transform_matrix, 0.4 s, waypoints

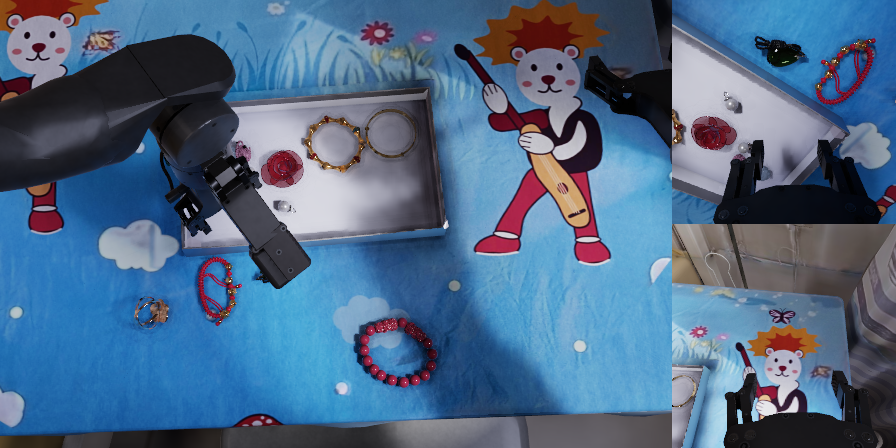R 476 -239 213, 82 8 -56, 12 -99 3, 72. L 385 173 68, 0 0 -100, -59 80 0, 49. Camera 115 59 906, 29 -1 -96, -3 -100 0
right matrix: 0.556 0.117 0.823 0.476 0.089 -0.993 0.081 -0.239 0.826 0.028 -0.563 0.213; gripper: 0.072
left matrix: -0.804 -0.595 -0.003 0.385 -0.595 0.804 -0.003 0.173 0.005 -0.001 -1.000 0.068; gripper: 0.049

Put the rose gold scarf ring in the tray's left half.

left matrix: -0.875 -0.484 -0.003 0.280 -0.484 0.875 -0.002 0.262 0.003 0.000 -1.000 0.068; gripper: 0.048
